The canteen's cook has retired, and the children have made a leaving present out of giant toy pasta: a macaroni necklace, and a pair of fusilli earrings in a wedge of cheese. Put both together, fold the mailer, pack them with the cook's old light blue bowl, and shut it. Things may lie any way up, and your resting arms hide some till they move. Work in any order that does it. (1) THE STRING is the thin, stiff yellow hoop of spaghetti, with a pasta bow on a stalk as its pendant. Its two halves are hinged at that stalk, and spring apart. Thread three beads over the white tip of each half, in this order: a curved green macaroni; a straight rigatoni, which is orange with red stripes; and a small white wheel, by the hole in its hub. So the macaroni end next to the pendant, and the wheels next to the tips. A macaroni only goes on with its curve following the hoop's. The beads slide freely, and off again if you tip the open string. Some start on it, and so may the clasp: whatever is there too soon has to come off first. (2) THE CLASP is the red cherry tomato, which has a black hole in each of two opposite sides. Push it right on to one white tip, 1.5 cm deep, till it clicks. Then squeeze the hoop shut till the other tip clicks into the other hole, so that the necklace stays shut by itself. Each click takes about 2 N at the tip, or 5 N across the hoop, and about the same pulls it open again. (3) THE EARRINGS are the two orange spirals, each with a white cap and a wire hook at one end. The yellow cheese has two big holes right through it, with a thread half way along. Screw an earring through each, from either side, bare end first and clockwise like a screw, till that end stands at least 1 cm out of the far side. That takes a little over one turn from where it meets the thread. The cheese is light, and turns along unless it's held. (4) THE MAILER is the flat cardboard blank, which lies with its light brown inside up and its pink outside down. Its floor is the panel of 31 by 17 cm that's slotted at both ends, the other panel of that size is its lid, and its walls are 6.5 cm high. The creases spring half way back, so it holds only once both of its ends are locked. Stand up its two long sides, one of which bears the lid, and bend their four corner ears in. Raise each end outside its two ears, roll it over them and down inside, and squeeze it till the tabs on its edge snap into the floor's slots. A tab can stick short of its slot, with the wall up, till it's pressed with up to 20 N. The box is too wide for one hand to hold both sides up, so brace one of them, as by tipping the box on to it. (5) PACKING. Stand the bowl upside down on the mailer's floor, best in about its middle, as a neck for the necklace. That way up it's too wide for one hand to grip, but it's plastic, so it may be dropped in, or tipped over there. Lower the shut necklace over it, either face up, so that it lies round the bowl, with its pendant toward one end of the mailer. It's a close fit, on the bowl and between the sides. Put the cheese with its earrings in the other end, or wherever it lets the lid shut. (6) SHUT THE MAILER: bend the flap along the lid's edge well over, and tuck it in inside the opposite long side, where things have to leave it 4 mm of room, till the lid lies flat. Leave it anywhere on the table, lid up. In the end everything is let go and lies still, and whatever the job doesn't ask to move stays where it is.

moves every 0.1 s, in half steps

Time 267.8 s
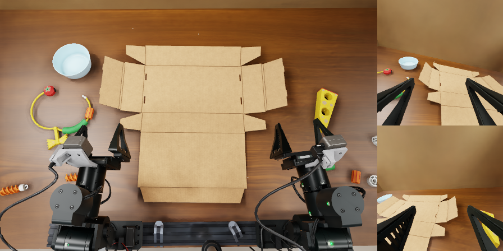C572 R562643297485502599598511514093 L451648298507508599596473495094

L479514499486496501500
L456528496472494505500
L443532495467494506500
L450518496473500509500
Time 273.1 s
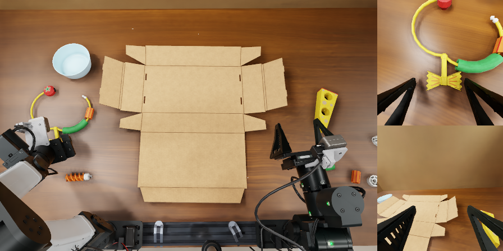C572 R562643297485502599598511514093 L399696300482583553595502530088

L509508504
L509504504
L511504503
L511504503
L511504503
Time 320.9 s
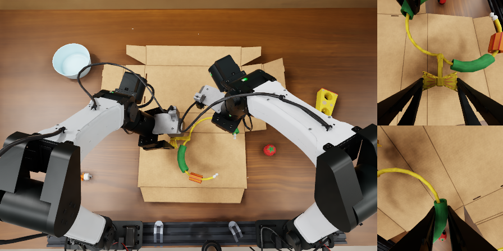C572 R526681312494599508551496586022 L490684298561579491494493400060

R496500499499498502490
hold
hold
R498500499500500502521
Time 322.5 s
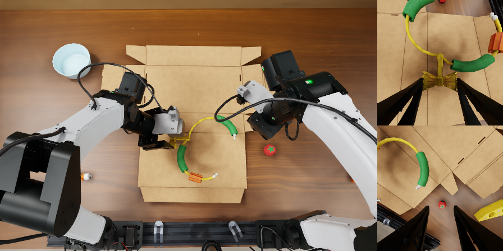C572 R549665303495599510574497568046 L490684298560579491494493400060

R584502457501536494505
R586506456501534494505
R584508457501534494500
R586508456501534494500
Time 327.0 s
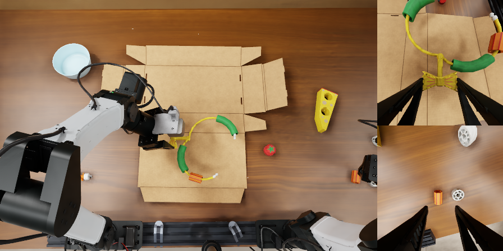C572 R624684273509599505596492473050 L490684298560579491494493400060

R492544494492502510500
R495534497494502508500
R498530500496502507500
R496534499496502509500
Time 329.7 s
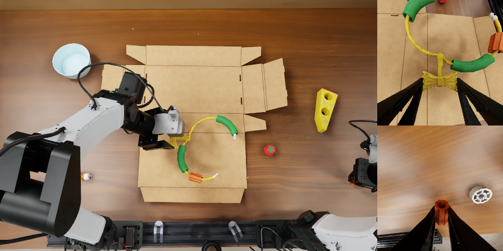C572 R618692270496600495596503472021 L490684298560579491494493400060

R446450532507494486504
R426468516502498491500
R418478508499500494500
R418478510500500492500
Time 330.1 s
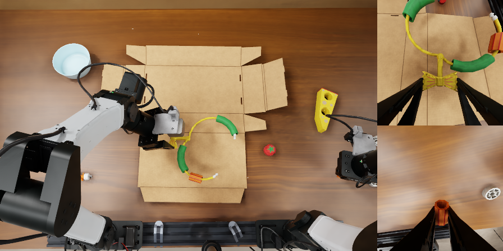C572 R607686274501600497598499479021 L490684298560579491494493400060

R448482507501504494500
R450484506501506494500
R440484507500504492500
R421482507500500492500
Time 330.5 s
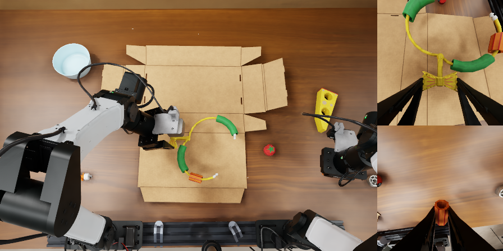C572 R594683276503600495598496482021 L490684298560579491494493400060

R448484505502504493500
R450486504502506493500
R439484505501506494500
R423482507501502494500
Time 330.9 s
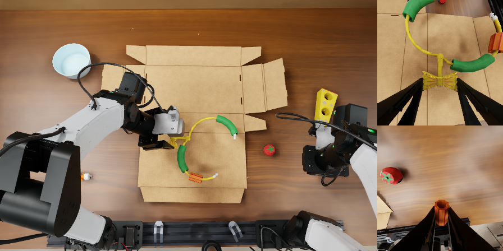C572 R582682277505600494599494486021 L490684298560579491494493400060

R450484506503506495500
R451482510505508495500
R440478515504506493500
R424474519504504493500
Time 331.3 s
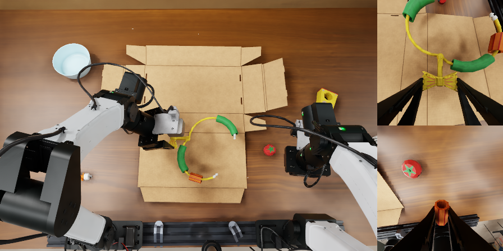C572 R571681276507599491599492489021 L490684298560579491494493400060

R450476523507508494500
R448476525507508494500
R438474524507506494500
R420472528507502496500
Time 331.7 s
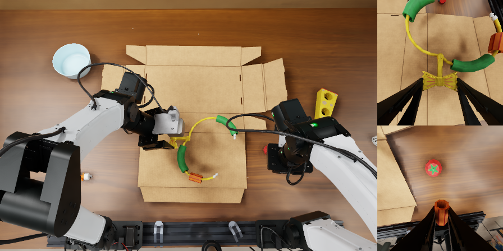C572 R561679278510599491599489491021 L490684298560579491494493400060

R446476524507506496500
R444476522505506497500
R433474521505504497500
R416474527505500497500
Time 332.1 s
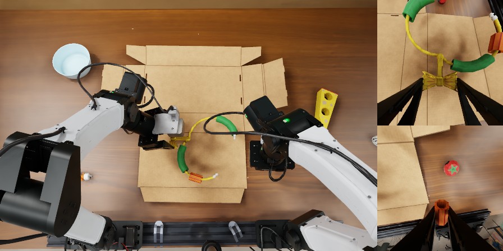C572 R550678279513599490599487492021 L490684298560579491494493400060

R442478523506504499500
R439478521506504499500
R435476520
R425476523506500499500
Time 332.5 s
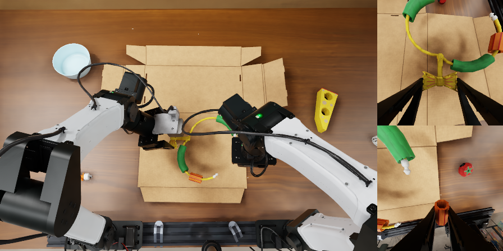C572 R540676281515598490599484493021 L490684298560579491494493400060

R437480520
R458492523
R476502527
R482506529
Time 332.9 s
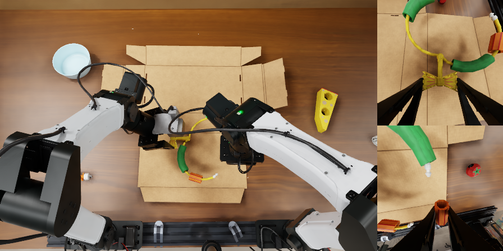C572 R535677283517598489598482493021 L490684298560579491494493400060

R485504531
R485500531505498503500
R487500530505498503500
R487500532507498504500
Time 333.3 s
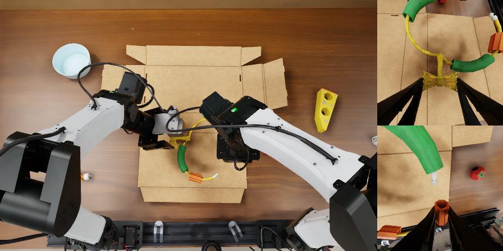C572 R534679284517598488598482493021 L490684298560579491494493400060

R489500531507498504500
R491496529507498502500
R494494524
R494490524507498502500
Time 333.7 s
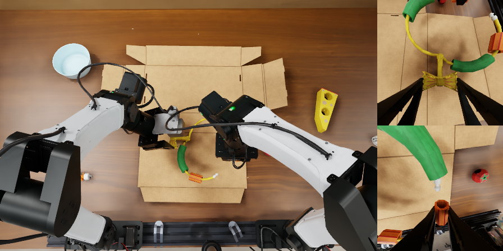C572 R533681285517598488598482493021 L490684298560579491494493400060

R493488522507498502500
R493488522507498502500
R493488522507498502500
R496490517505498503500
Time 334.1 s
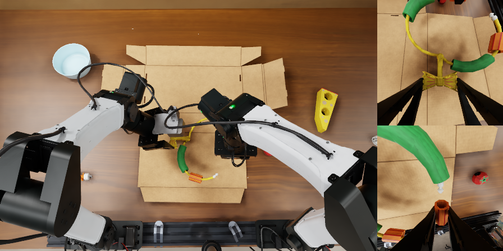C572 R532680287516598490598483493021 L490684298560579491494493400060

R500496510
R499498506
hold
hold
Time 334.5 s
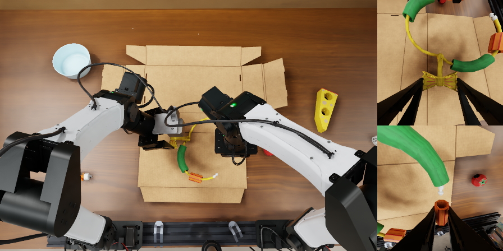C572 R532680288516598491598484494021 L490684298560579491494493400060

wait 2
R499498506496500501500
R500498510494498501500
R499498515490498502500
R499500504490498500500
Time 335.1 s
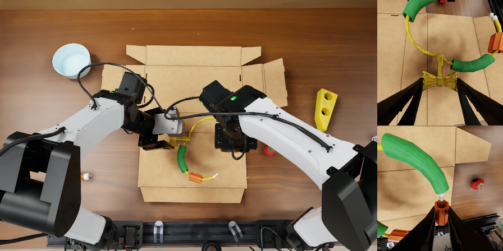C572 R532679292515598491599484494021 L490684298560579491494493400060

R497500497492498502500
R496500491492498502500
R498500490492500502500
R498502490495500503500
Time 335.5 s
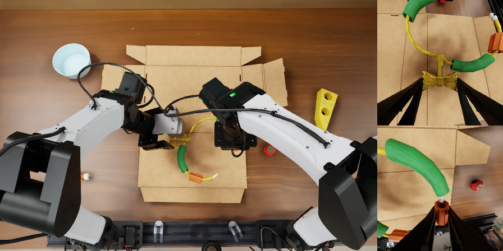C572 R532679292516598490599484495021 L490684298560579491494493400060

R497502488495500503500
R498502490
R500502490
R501502494
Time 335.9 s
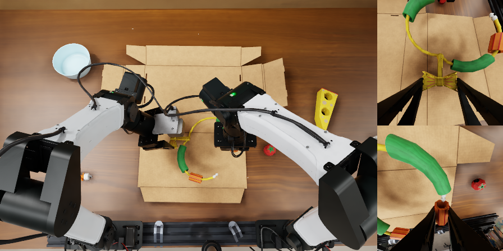C572 R532679292514598488599485495021 L490684298560579491494493400061

R503502495
R503502495
R503502495
R503502495
R503502495
R503502495
R503502497
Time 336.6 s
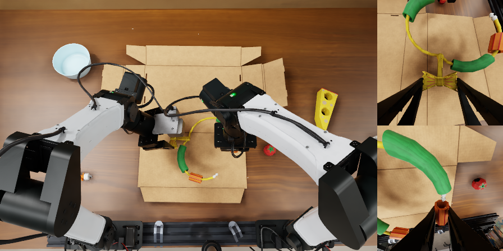C572 R532679291514598488599485496021 L490684298560579491494493400061

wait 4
R500500510504500499500
R500500518508500498500
R501502522510500500500
R502502526512500497500
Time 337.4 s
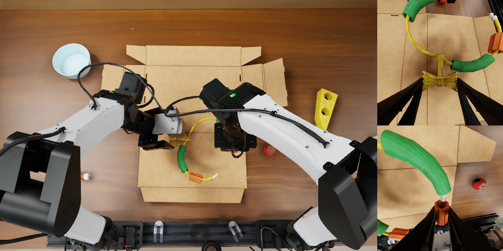C572 R532680292514598488599485495021 L490684298560579491494493400061

R506500532512498497500
R507500535512498497500
R504500542507486496500
R503500547501474498500
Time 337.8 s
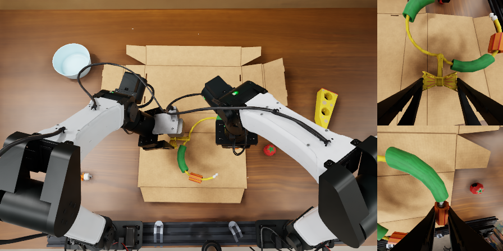C572 R533680295515598491599485497021 L490684298560579491494493400061

R496500552498460500500
R494498551498456500500
R493496539500462500500
R494496532500462500500
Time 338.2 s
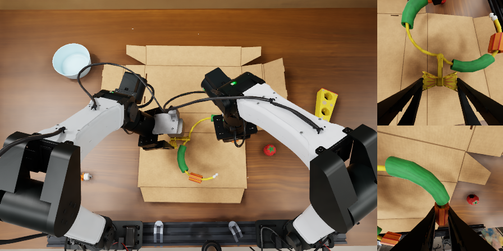C572 R532681299515598491598486514021 L490684298560579491494493400061

R494496534500462500500
R494496534500466500500
R494498534500462500500
R494496534500458500500
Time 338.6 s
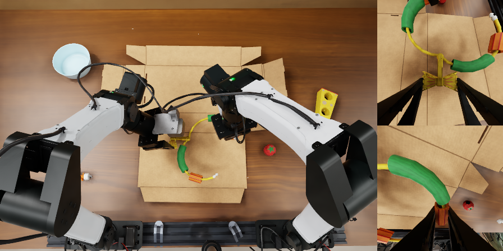C572 R532681301515598491594488533021 L490684298560579491494493400061

R496496532500464500500
R496496526502476500500
R497498521502488500500
R497498521504494499500
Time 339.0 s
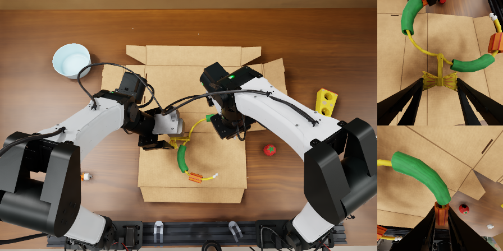C572 R532681302516598491589490544021 L490684298560579491494493400061

R497498521
R497496519
R498496515
R499498511
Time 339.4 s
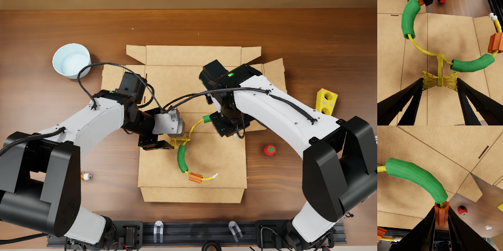C572 R531680304516598493589489545021 L490684298560579491494493400061

R499500506
hold
hold
hold
hold
